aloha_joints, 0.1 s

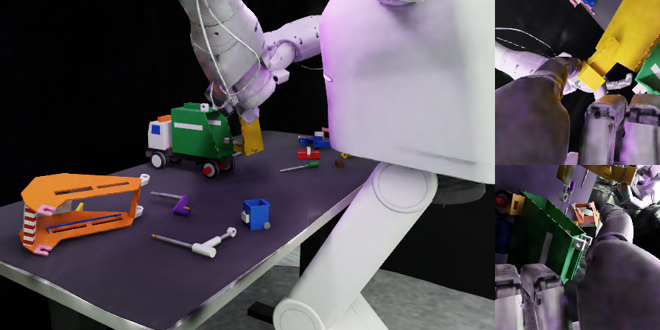R joints 89 -43 -10 69 -49 35 4, 485 -112 182, -49 69 -53, -81 -15 56, 92, tips -52 -42 201, -53 -150 200, -18 -75 99, 1 -78 91, 19 -87 80. L joints 111 -55 -51 123 -54 -41 -1, 366 33 214, 4 -85 -52, 100 4 1, 24, tips -42 80 196, -42 113 197, -17 75 101, 3 76 93, 21 82 84. Camera -227 922 338, 54 -80 -26, -83 -56 0
[1.944, -0.968, -0.897, 2.154, -0.943, -0.724, -0.018, 0.25, -0.042, 0.080, 0.196, -0.042, 0.113, 0.197, -0.017, 0.075, 0.101, 0.003, 0.076, 0.093, 0.021, 0.082, 0.084, 1.560, -0.749, -0.182, 1.211, -0.854, 0.613, 0.074, 0.98, -0.052, -0.042, 0.201, -0.053, -0.150, 0.200, -0.018, -0.075, 0.099, 0.001, -0.078, 0.091, 0.019, -0.087, 0.080]

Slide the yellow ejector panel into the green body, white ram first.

[1.903, -0.932, -0.877, 2.149, -0.931, -0.764, -0.019, 0.00, -0.042, 0.080, 0.196, -0.041, 0.113, 0.197, -0.017, 0.075, 0.101, 0.003, 0.076, 0.093, 0.021, 0.082, 0.084, 1.560, -0.749, -0.182, 1.211, -0.854, 0.613, 0.074, 1.00, -0.052, -0.043, 0.201, -0.053, -0.150, 0.200, -0.018, -0.075, 0.099, 0.001, -0.078, 0.091, 0.019, -0.087, 0.080]
